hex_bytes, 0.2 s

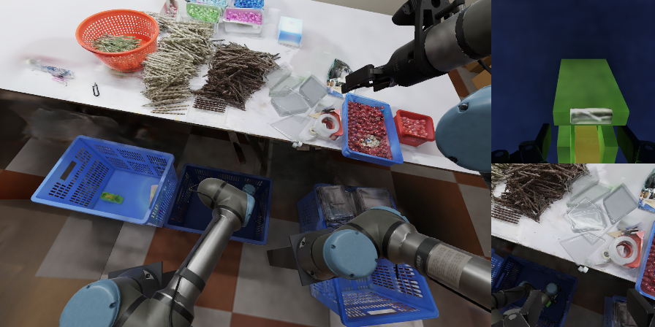R 313 318 381, -11 88 46, 98 2 19, 88. L 66 1389 275, -16 94 -31, 88 -1 -48, 73. Camera 739, 8 89 44, 100 -9 0

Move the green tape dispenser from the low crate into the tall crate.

8008008008008008000007F68037D280780680DA4B
